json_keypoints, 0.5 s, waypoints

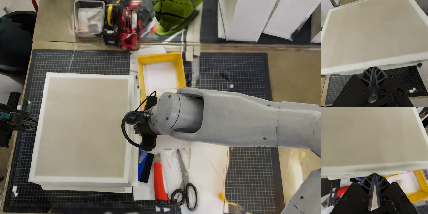R 348 64 211, 16 46 -87, 99 -7 14, 0. L 343 338 215, 9 -53 -84, -98 11 -18, 0. Camera 86 -12 1051, 36 1 -93, 3 -100 0
{"right": {"points": [329.7, 8.0, 316.1, 338.6, 64.3, 210.0, 358.4, 62.9, 212.8]}, "left": {"points": [331.5, 401.7, 316.2, 332.9, 339.4, 213.2, 352.5, 337.2, 216.7]}}

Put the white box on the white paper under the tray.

{"right": {"points": [333.1, -123.6, 321.9, 341.3, -64.1, 217.6, 361.1, -65.3, 220.3]}, "left": {"points": [323.1, 261.6, 318.5, 325.1, 197.6, 216.5, 344.6, 195.4, 220.3]}}
